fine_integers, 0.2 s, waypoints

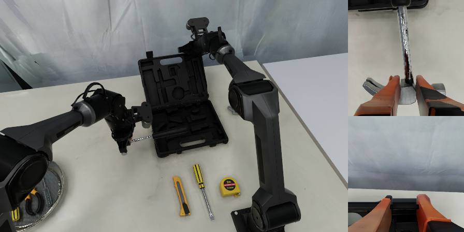R 649 -271 174, 75 2 -66, 2 -100 0, 27. L 318 42 101, -1 -4 -100, -100 3 1, 19. Camera -92 -15 717, 60 -15 -78, -21 -98 2
64890,-27139,17415,-28494,-319,-12955,2724,31794,4175,10133,21644,-22262,397,1923

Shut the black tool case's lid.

61453,-27209,20571,-28753,-352,-12478,2328,31862,8232,12167,21663,-22283,888,0
